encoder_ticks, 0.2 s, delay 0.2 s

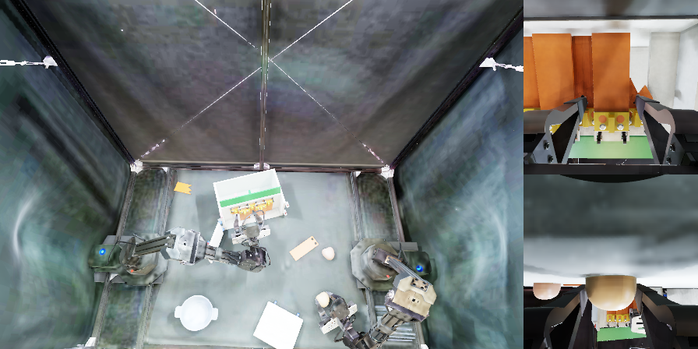R joints 66 25 38 -46 77 158, -137 -251 20, 74 44 -50, -51 86 0, 45. L joints -5 42 -1 68 98 -134, 170 62 91, 95 27 -17, -27 96 1, 57. Camera -238 6 1242, 46 0 -89, 2 -100 2
2805,2335,2477,1522,2924,3850,45,1995,2522,2041,2827,3163,526,57

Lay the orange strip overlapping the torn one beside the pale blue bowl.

2805,2335,2477,1522,2924,3850,38,1995,2521,2043,2827,3163,526,28
